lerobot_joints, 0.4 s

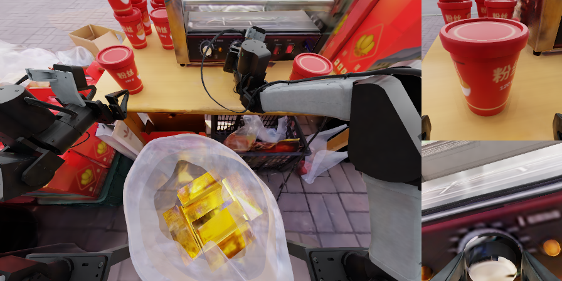R joints 28 138 98 40 28 14, 624 -107 73, 100 0 0, 0 -97 -24, 43. L joints -10 84 31 44 1 0, 419 275 74, 97 -18 -16, -18 -98 1, 98. Camera 109 -1 344, 49 -1 -87, -2 -100 1
{"right_j1.pos": 28.2, "right_j2.pos": 138.1, "right_j3.pos": 97.8, "right_j4.pos": 40.0, "right_j5.pos": 27.9, "right_j6.pos": 14.1, "right_grip.pos": 44, "left_j1.pos": -10.1, "left_j2.pos": 83.7, "left_j3.pos": 30.7, "left_j4.pos": 44.0, "left_j5.pos": 0.7, "left_j6.pos": -0.2, "left_grip.pos": 99}

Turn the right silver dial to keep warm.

{"right_j1.pos": 28.1, "right_j2.pos": 138.2, "right_j3.pos": 98.0, "right_j4.pos": 39.5, "right_j5.pos": 27.2, "right_j6.pos": -14.4, "right_grip.pos": 67, "left_j1.pos": -10.1, "left_j2.pos": 83.7, "left_j3.pos": 30.7, "left_j4.pos": 44.0, "left_j5.pos": 0.7, "left_j6.pos": -0.2, "left_grip.pos": 100}
